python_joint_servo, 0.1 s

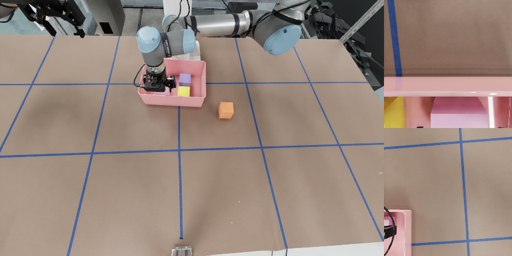R joints 47 -73 149 -132 121 57, 309 -345 356, 0 0 -100, -8 -100 0, 88. L joints -18 -148 -79 -86 -107 -73, 294 -89 58, -10 1 -99, -8 -100 0, 87. Camera 801 8 698, -41 7 -91, 5 100 5
right.servo_j([0.822, -1.279, 2.601, -2.304, 2.105, 1.000])
right.gripper.move(0.088)
left.servo_j([-0.307, -2.591, -1.381, -1.495, -1.872, -1.272])
left.gripper.move(0.087)

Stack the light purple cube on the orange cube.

left.servo_j([-0.309, -2.591, -1.368, -1.507, -1.874, -1.271])
left.gripper.move(0.088)
